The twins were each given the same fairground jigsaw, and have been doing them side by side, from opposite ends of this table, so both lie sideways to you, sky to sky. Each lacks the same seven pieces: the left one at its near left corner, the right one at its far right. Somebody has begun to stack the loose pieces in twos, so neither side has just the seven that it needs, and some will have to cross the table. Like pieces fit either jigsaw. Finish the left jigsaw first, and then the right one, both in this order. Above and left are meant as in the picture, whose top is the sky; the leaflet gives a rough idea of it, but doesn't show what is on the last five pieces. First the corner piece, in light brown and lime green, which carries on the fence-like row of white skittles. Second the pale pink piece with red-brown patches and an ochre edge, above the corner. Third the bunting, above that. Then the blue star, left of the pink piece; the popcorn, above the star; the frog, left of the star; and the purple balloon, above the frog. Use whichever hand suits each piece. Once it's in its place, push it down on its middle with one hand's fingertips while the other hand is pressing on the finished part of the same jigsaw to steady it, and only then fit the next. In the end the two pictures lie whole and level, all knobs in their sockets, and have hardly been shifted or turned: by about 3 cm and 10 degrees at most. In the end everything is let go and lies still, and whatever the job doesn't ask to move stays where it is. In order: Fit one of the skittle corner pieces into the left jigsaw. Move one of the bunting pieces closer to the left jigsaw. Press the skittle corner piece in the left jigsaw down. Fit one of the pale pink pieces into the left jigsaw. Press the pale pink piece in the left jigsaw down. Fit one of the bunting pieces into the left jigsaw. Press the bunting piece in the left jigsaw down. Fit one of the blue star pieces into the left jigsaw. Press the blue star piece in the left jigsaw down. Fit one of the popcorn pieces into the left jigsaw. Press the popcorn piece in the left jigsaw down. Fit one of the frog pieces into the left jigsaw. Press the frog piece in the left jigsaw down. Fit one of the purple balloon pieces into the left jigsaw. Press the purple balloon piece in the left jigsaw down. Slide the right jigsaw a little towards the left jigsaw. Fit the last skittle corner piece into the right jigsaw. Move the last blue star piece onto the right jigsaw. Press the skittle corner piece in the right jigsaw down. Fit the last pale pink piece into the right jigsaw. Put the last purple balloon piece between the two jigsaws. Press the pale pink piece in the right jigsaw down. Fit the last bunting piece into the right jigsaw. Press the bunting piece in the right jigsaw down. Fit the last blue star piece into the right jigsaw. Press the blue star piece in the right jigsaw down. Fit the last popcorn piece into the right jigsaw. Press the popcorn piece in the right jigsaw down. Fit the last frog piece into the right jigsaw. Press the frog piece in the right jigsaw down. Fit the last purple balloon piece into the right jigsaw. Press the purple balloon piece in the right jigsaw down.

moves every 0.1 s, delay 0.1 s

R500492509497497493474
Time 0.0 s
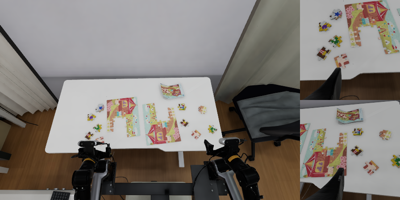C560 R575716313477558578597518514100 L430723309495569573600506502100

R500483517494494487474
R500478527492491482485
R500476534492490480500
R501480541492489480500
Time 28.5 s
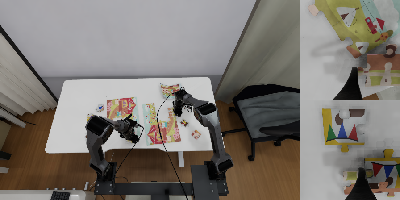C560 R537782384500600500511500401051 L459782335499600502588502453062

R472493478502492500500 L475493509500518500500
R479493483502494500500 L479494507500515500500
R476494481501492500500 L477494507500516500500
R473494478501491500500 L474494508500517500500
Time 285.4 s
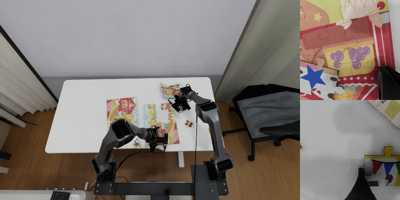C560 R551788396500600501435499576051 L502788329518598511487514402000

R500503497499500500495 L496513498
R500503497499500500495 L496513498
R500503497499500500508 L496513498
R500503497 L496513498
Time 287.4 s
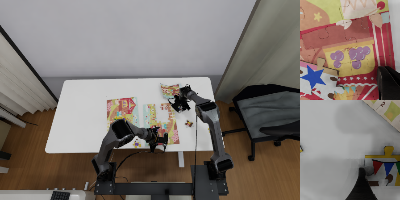C560 R550788396500600499437501578050 L502788329518598511487514402000

R458466518504524502500 L496513498
R471472517504518502500 L496512498
R472474516504518502500 L496512498
R469475517504519502500 L496513498
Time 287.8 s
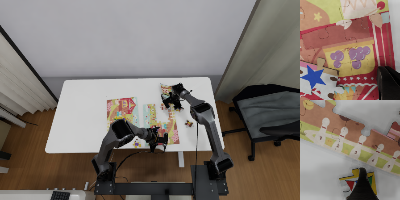C560 R537783397499600500455500589049 L502788329518598511487514402000

R476477517504516502500 L496513498
R470478515504517502500 L496512498
R468479514504518502500 L496512498
R474480513504517502500 L496513498
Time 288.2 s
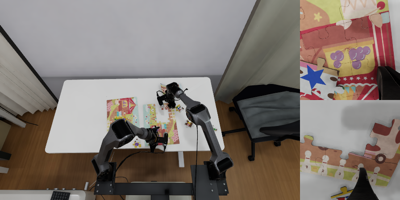C560 R528782400499600501471499596049 L502788329518598511487514402000

R475482510505515502500 L496513498
R478484510505514503500 L496513498
R479485510506514503500 L496512498
R482484510506512503500 L496512498
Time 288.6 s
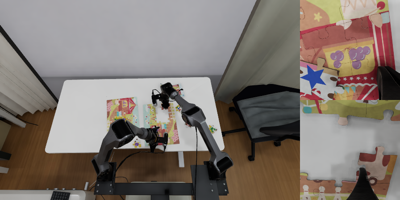C560 R519783400498600502487498599049 L502788329518598511487514402000

R488482510505508502500 L496513498
R492483510505504501500 L496513498
R495484508504502501500 L496513498
R495486507504501501500 L496512498
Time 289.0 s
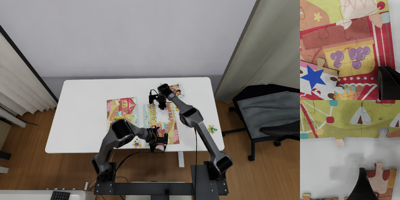C560 R515785399497600502494498600049 L502788329518598511487514402000

R495486507504500501500 L496512498
R495486507504500501500 L496513498
R494486508505500501500 L496513498
R495485509505500501500 L496512498
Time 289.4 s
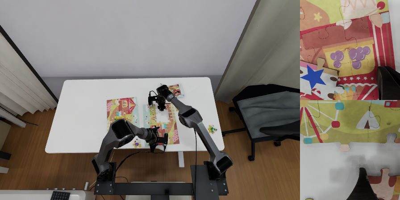C560 R513787397498600501493499600049 L502788329518598511487514402000

R496483511505501501500 L496512498
R498482511505501501500 L496513498
R499480513505501501500 L496513499
R499479513505501501500 L496512498
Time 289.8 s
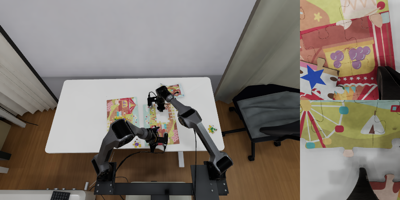C560 R513788396498600501492499600049 L502788329518598511487514402000

R499479513505501501500 L496512498
R500482510504501501500 L496513498
R501487507503501501500 L496513498
R501490505 L496513498
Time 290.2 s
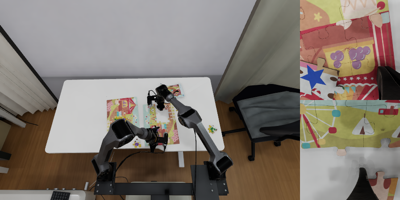C560 R512785399497600503493496600049 L502788329518598511487514402000

R501494503 L496513498
R501499501 L496513498
L496512498
R501502499 L496512498
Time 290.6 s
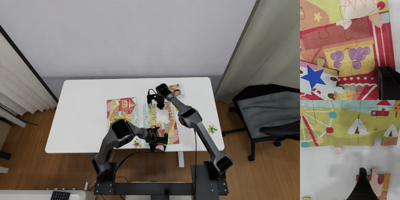C560 R512783399496600505493495600049 L502788329518598511487514402000

L496513498
L496513498
L496513498
R499499502 L496513498
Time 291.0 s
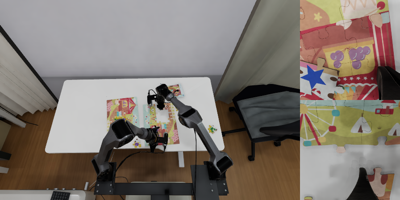C560 R512783399497600504493496600049 L502788329518598511487514402000

L496512498
L496512498
R513494500500493499514 L496513498
R527488499500486498513 L496513498
R539488499500480497507 L496512498
R544492500500478498500 L496513498
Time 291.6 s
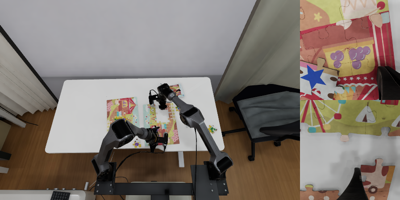C560 R517781398498600503485496599061 L502788329518598511487514402000

R532497500500484498500 L496513498
R532501498500484498500 L496512498
R535502496499482498500 L496512498
R528502496499484498500 L496513498
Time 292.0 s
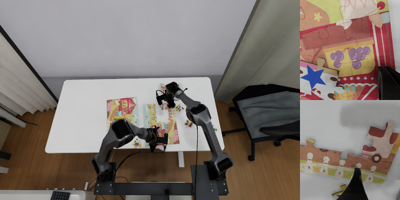C560 R530779398499600503464497593061 L502788329518598511487514402000

R532504497499484499500 L496513498
R533506496499484499500 L496513498
R529506496499485499500 L496512498
R526508495499486499500 L496512498
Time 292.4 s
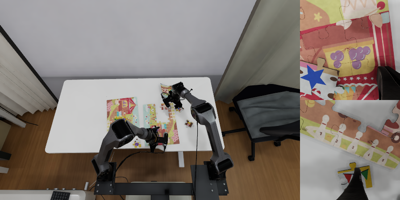C560 R541780398500600502449498586061 L502788329518598511487514402000

R521509495498488499500 L496512498
R518509494498489500500 L496513498
R516508495498491500500 L496513498
R513507495499492500500 L496512498
